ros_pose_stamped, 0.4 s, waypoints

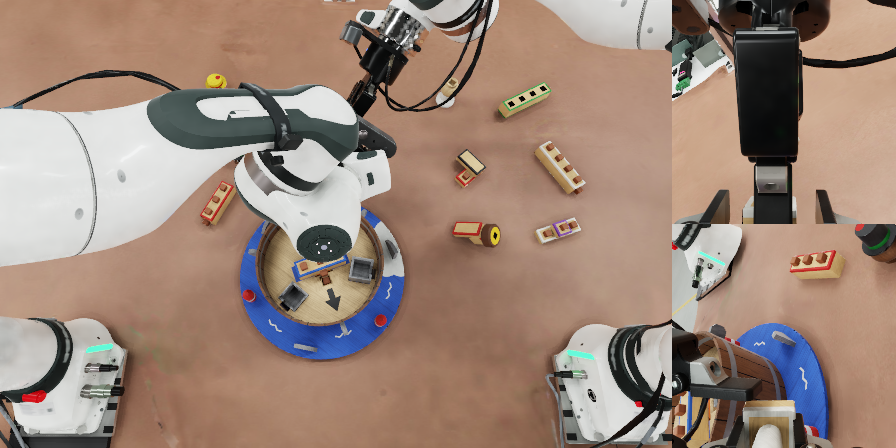R 432 -4 175, -64 52 -57, 69 7 -72, 31. L 420 -3 184, 82 -7 -56, -35 -84 -41, 55. Camera 0 1 849, 32 1 -95, 1 -100 0
right_pose: {position: {x: 0.4316, y: -0.0039, z: 0.1747}, orientation: {x: -0.678, y: -0.569, z: 0.086, w: 0.457}}
right_gripper: {position: 0.0310}
left_pose: {position: {x: 0.4204, y: -0.0026, z: 0.1841}, orientation: {x: -0.845, y: 0.260, z: -0.457, w: 0.100}}
left_gripper: {position: 0.0552}

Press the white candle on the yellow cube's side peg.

right_pose: {position: {x: 0.4285, y: -0.0017, z: 0.1808}, orientation: {x: -0.672, y: -0.570, z: 0.089, w: 0.464}}
right_gripper: {position: 0.0003}
left_pose: {position: {x: 0.4218, y: 0.0039, z: 0.1795}, orientation: {x: -0.846, y: 0.259, z: -0.454, w: 0.104}}
left_gripper: {position: 0.0559}
